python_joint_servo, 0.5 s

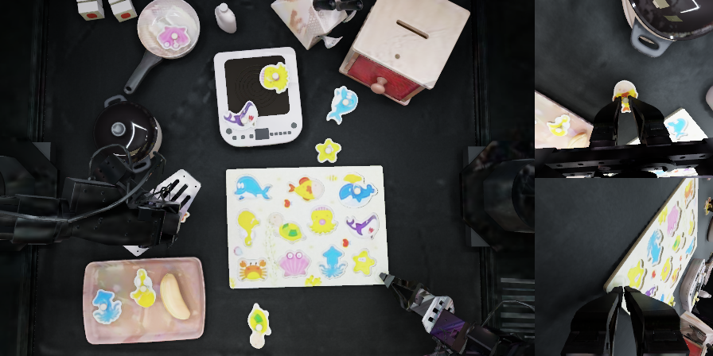R joints 66 12 50 -62 56 59, -152 -228 24, 39 63 -68, 36 57 74, 0. L joints -7 11 34 5 52 -148, -24 169 19, 10 12 -99, 75 -66 -1, 9. Camera -12 3 677, 7 -2 -100, 1 -100 2
right.servo_j([1.150, 0.203, 0.879, -1.074, 0.985, 1.037])
right.gripper.move(0.000)
left.servo_j([-0.129, 0.189, 0.598, 0.088, 0.910, -2.588])
left.gripper.move(0.009)

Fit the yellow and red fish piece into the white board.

right.servo_j([1.145, 0.215, 0.887, -1.055, 0.965, 1.032])
left.servo_j([-0.086, 0.220, 0.368, 0.060, 1.091, -1.987])
left.gripper.move(0.000)
